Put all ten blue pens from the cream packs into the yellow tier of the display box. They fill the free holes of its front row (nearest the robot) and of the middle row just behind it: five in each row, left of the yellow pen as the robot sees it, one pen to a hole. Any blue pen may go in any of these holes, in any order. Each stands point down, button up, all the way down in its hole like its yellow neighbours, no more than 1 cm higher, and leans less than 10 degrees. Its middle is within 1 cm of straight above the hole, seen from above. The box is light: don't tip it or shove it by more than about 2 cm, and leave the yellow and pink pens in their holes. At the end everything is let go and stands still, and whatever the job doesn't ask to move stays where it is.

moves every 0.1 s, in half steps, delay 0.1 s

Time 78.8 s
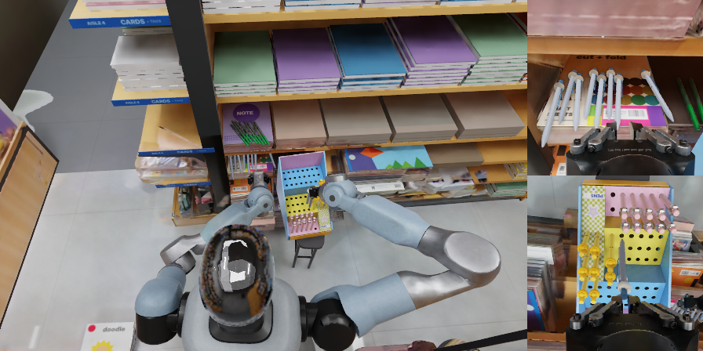C557 R553766411489582556402500480009e624677309 L498803458494556582600500508019e431776343

L496492504
L496494504
L496494504
L498494504
L498494504
L498494504
L498494504
L498494504
L498496502
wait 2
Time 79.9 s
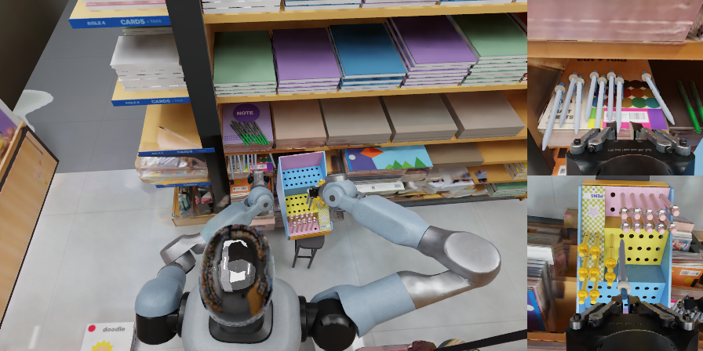C557 R553766411489582556402500480009e624677309 L497802458493556583600500508019e431775344

hold
R500502500 L497502508
R502504498 L495506514
R502508494500498500492 L494516526500504500500e480476523
R501510492 L490522535500506502500e474468528
R502510494 L484520535
R502510498 L494522526
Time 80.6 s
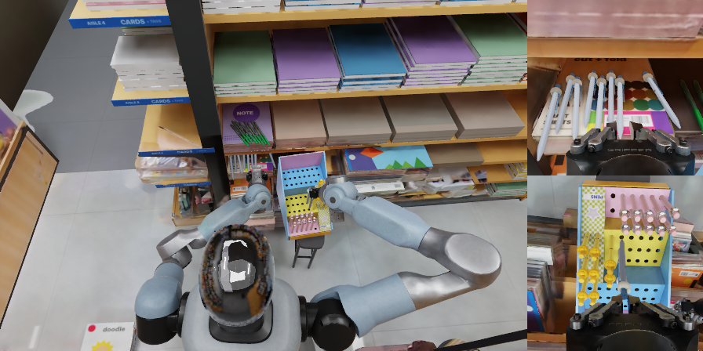C557 R553767410488582556402500480009e624678309 L496805464495556583600500506019e428772347

R500512502 L499520516
R500514506e491486509 L501514512e493484515
R500514506e491484509 L502506506e489482515
R505510508 L498500506
R504510504 L498500502500502500481
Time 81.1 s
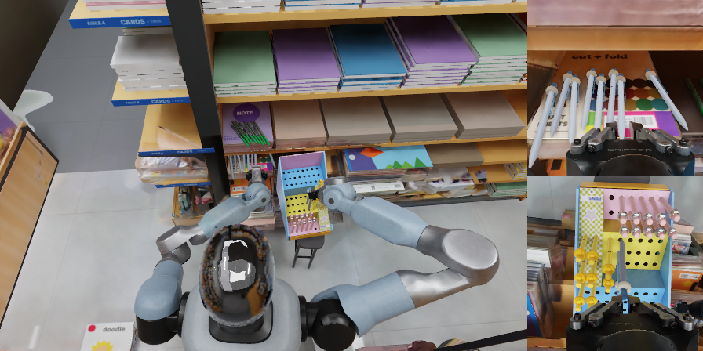C557 R552770411488582556402500479009e623676310 L496809467495556583600500506019e428769350

R504514500 L498502500500502500481
R504512500 L500500500500500500488
R502510500 L504500500500500500491
R502506500 L507488491500500500491e491486511
R502504500 L509478485500500500491e487484511
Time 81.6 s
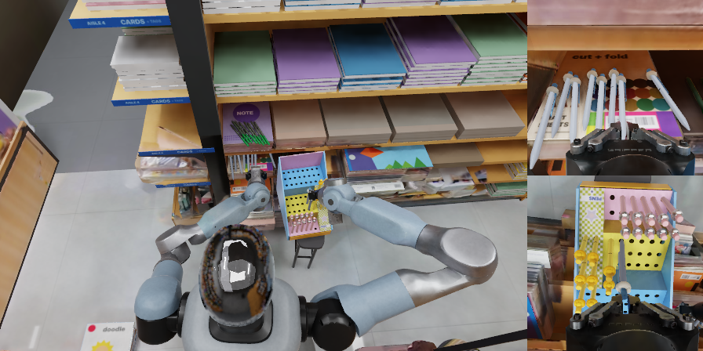C557 R552772411488582556402500479009e623676311 L496809467495556583600500506009e427768350

L511468483
L513468481
L509480489
L504492498
hold
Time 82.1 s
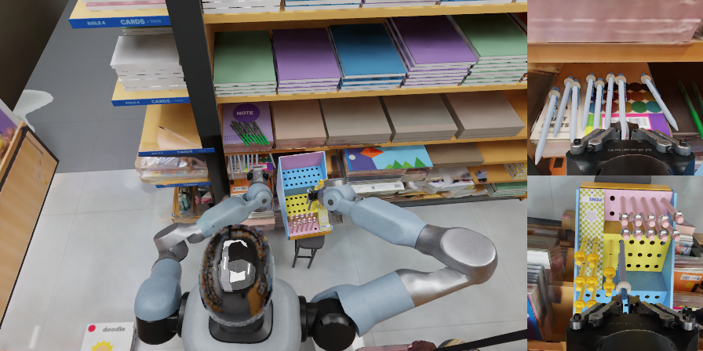C557 R552772411488582556402500479009e623677311 L497804463495556583600501505009e426767351

hold
R500504500 L501498490
R500510500 L503496482
R500522500 L505498454
R500532498 L505504429
R502530498 L509504427
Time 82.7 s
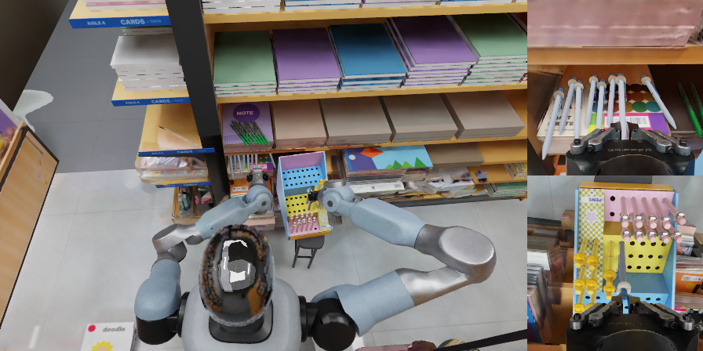C557 R553775411488582556402500480009e623677312 L497801459494555583600501506009e424767350

R500524498 L514502439
R500510500500500500514 L512494445
R500502498500500500509 L510490443500502498491
R500482496500500500507 L514480439510506497491
R502466494 L513478433520510497491
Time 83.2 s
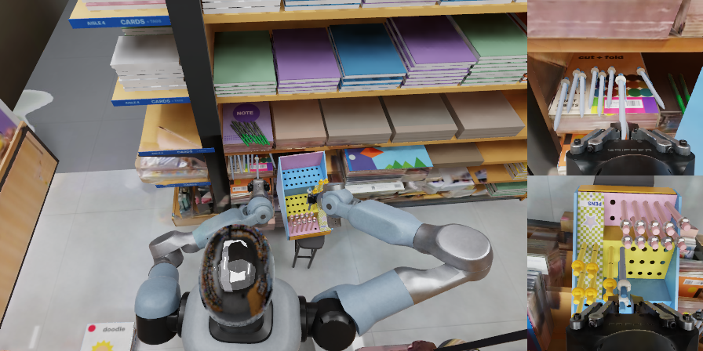C557 R553778411488582556402500480017e622677314 L499797445496553584600500505009e420771345

R492456497498502500500 L515480427526512496491
R482454499494504500500 L517482427530514496491e464536436
R453448509482512499500 L519482427530516496491e465540430
R431444521474520500500 L517490425528514496491
R416436532470522500508 L513484427530514496491
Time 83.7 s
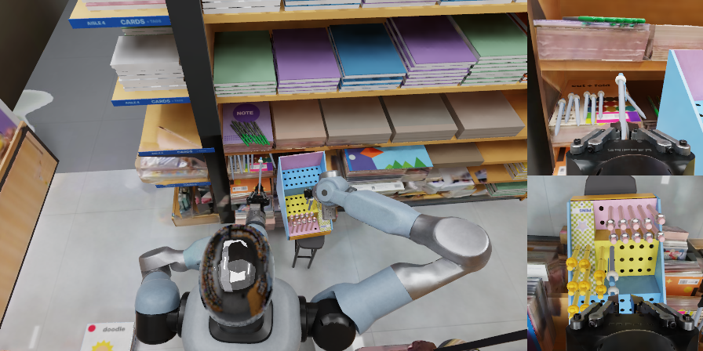C557 R546769410491588547401497488017e615669318 L501788431506528596600497495009e411777333

R418440532466526500508 L517484427530514496491
R414436536468526500506 L513484429530514496491e472522438
R412436536468526500500 L517484429530514496491e477524433
R414438536466528500500 L509490429530512496491
R414438538466528500500 L511486431530512496491
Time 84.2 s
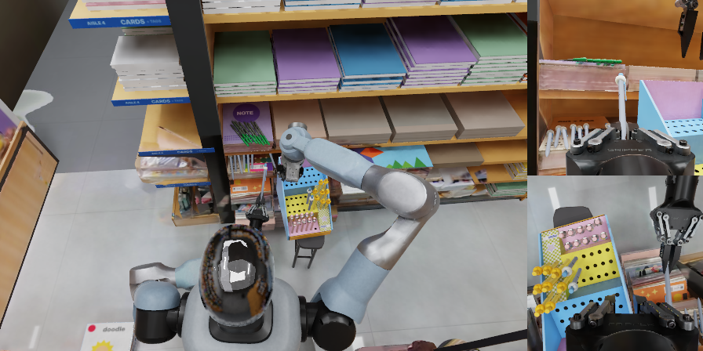C557 R524755413498599516401496512025e585653338 L504779415517496598598497483009e403780322

R428454535474524500500 L510490439528512498491
R442472532480518501500e432536557 L510490443530512498491e485510459
R469492520488510501500e475536540 L505498462520508499491e491512462
R485504513496504502500 L500512478508504501491
R496504502 L499506492
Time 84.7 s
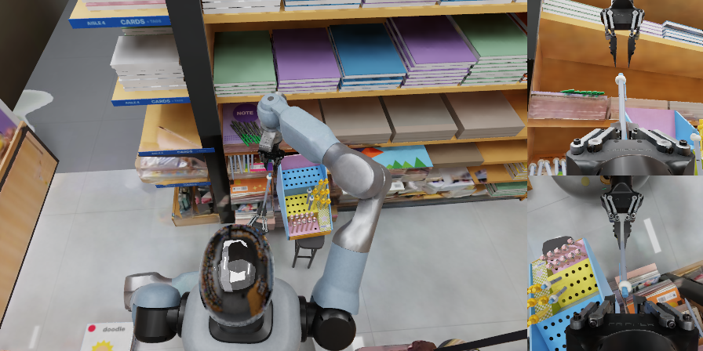C557 R510748419499600497404500527025e565655351 L507774402526472593596500473009e400781315

L500508496
L502508496
L502506494
L502506494
L500508496
L500506496
L502506496
L502506496
L502506496
L502506496
L502506496
L502506496
L502504496
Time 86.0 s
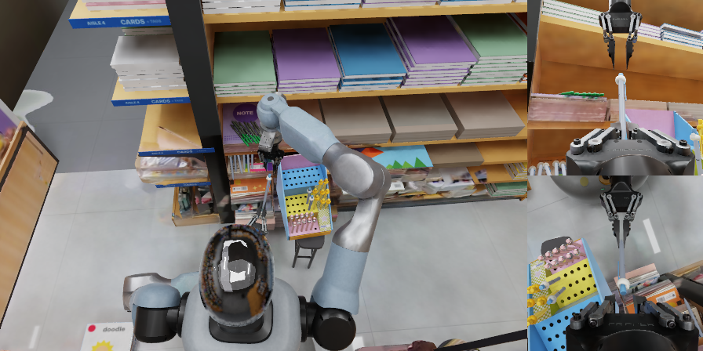C557 R510748419499600496404500527025e565656352 L506774402526471592596501473009e399781315

hold
hold
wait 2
R500508500
R500514498
R502524496498498498500
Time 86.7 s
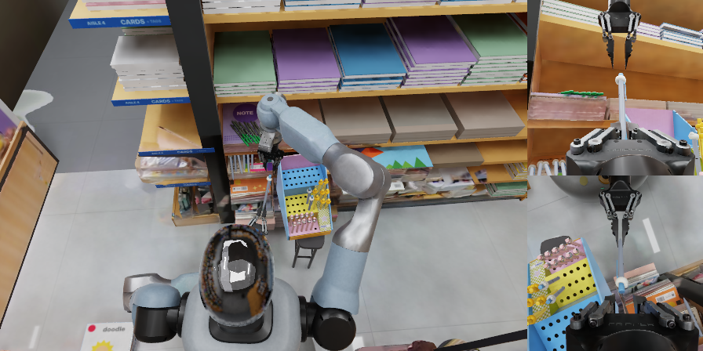C557 R510749419499600497404500527025e565656352 L506775402526472592596500473009e399781314

R504530496
R502524498
R500512496
R500506498500500498475 Le501506486
R502504500500500498475e506512506 Le501506486
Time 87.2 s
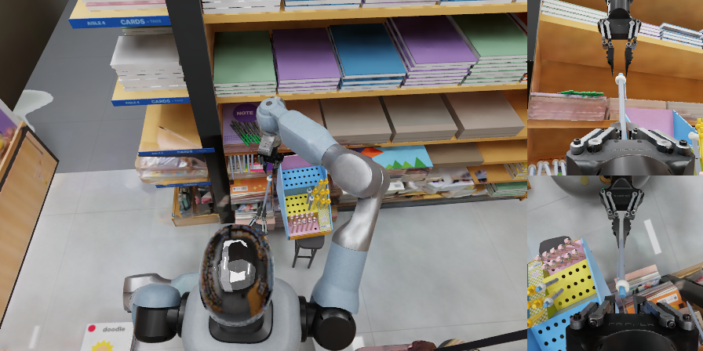C557 R510753418500600496404501527020e565658353 L507775401527471592596501472009e399781314

R502504500500500498484e509512507
R500502500500500500492
R500502500504498500492 L500498502500502500523
R500502500506496500492 L500498500500502500523
R506500500522484500492 L498498506500500500520
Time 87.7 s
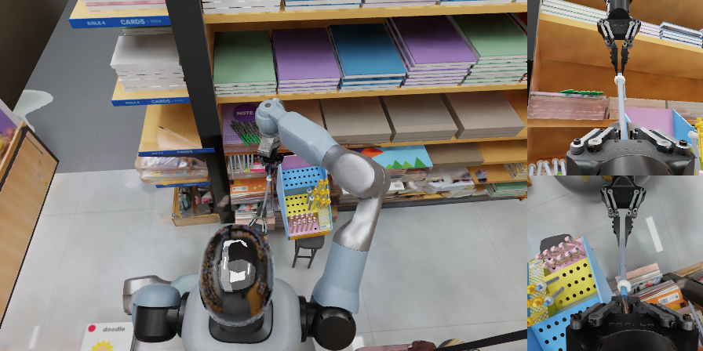C557 R510754418501600498403501526009e568658352 L507775401527472592596500472018e400782313

R514498501536474500492 L497500512498498498506
R551498488540468499492 L489514545486492501500
R581502482542466499492e637508426 L481526575474488502500
R609516479540468499492e661536415 L476520594472488502500e519504513
R604532473540466499492 L475518600472488502500e525508514
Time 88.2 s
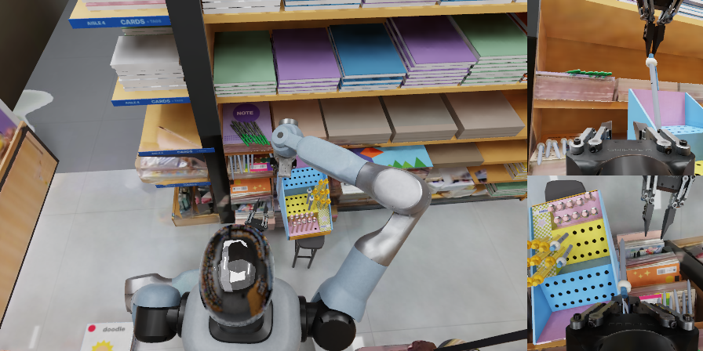C557 R523753422498594533400497502009e589657339 L504782411522486596597498477031e401782314

R601552475536470500492 L471526602470484502486
R590568474530474500492 L473528602470484502486
R561564478516484501492 L473522606470486502489
R535554480502494502492 L471522606470486504500
R514526493 L471520608470484504500e555500546
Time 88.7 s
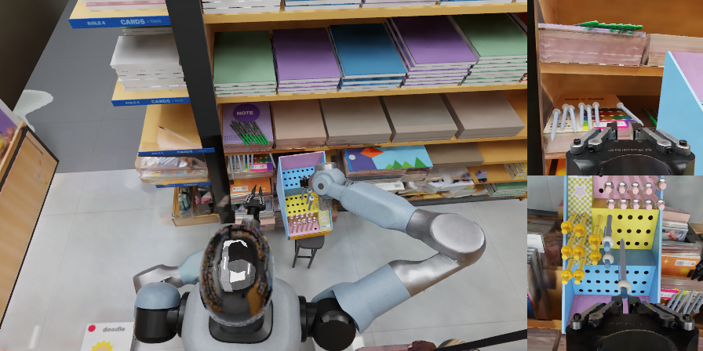C557 R545764419489582556402500480009e618674320 L499793434511517598599496489018e410783321

R508514495 L471522608470484504500e564496552
R500506498e494490502 L471524604470484502500
R500504500e494488500 L469522604470484504500
L478510582470484504500
L482500559472486504500
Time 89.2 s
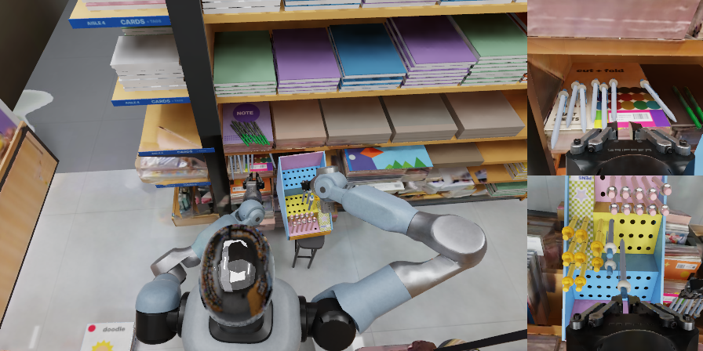C557 R546766418488582556402500480009e618674319 L494802457499546589600498502017e424781334

L492492535482490501500e518458559
L492488523492492501500e493458549
L489486515
L495488510
L494490506
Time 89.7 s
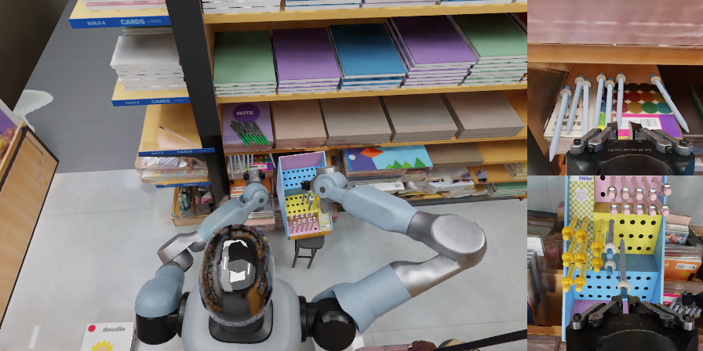C557 R546766418488582556402500480009e618674319 L493803463493557582600500508017e429775344

L494490506
L496488506
L496488506
L496488506
L496488506
L496488506
L496492506
L498496504
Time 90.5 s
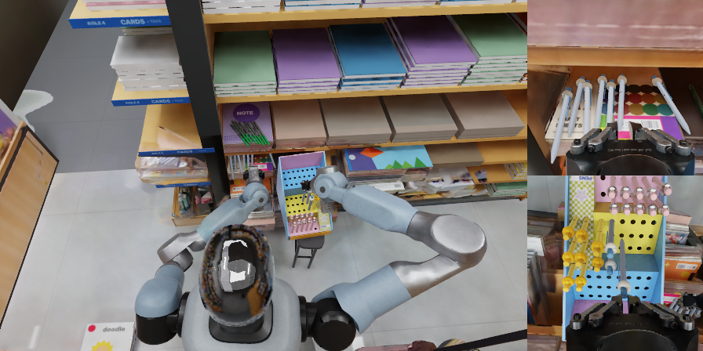C557 R546766418488582556402500480009e618674319 L492802463493556582600500509017e429774344

hold
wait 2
R502502498 L494502504
R502504498 L488508507
R502506496 L475516512e467482512
R500508494 L467522516e459478513
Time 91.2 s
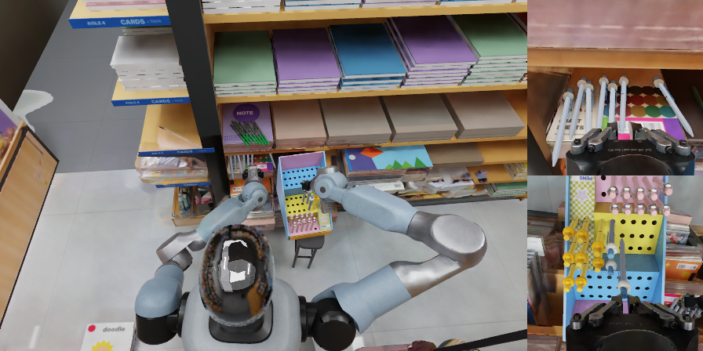C557 R546766418488582556402500480009e618674319 L491803464493556582600499509017e428774345

R500510494 L469522520
R500510494 L485524517
R500512498 L495520512
R498516502 L497514510e491486511
R498516504 L500506506e489484513
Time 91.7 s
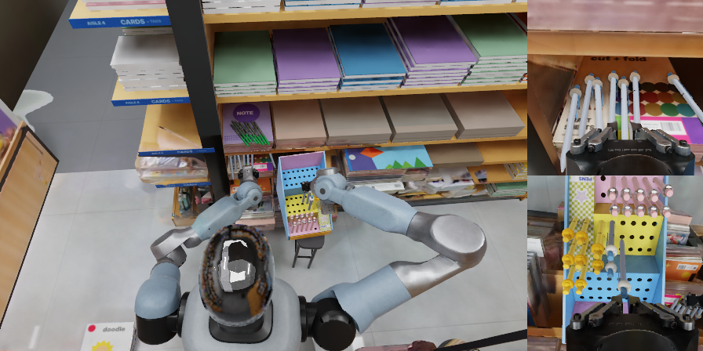C557 R546768418488582556402500480009e618675319 L486808468493556582600500509017e423771347

R500514502 L498500504
R500514500 L498500502500502502483
R500516498e494496506 L500502500500502500483
R500514498 L498500500500500500490
R502508498 L500500500500500500491
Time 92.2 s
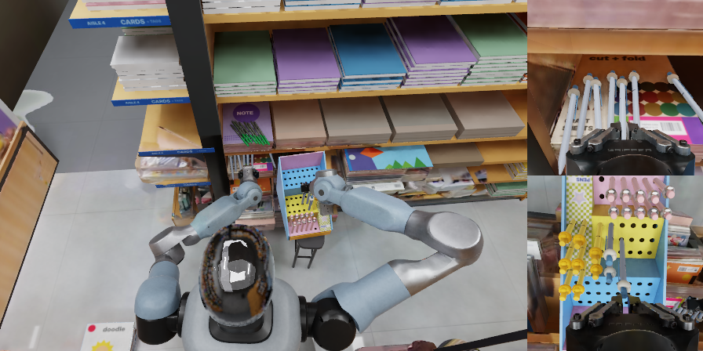C557 R546771419488582556402500480009e618675321 L486809469493556583600500508009e422769348

L502490496500500500491
L502480494500500500491e489486509
L501470492e487484511
L500466496
L504480496
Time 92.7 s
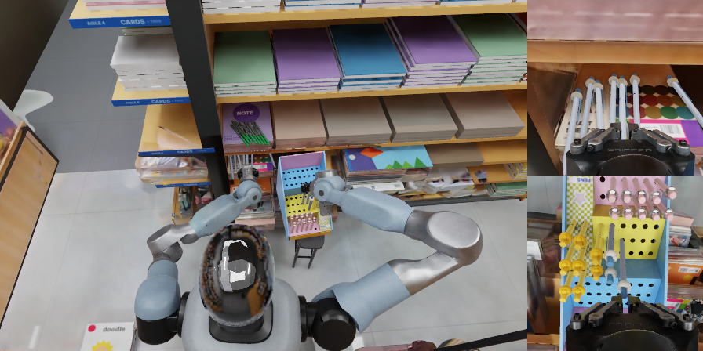C557 R546772419488582556402500480009e618674321 L486805467493556583600500509009e421767349

L502492498
hold
hold
hold
hold
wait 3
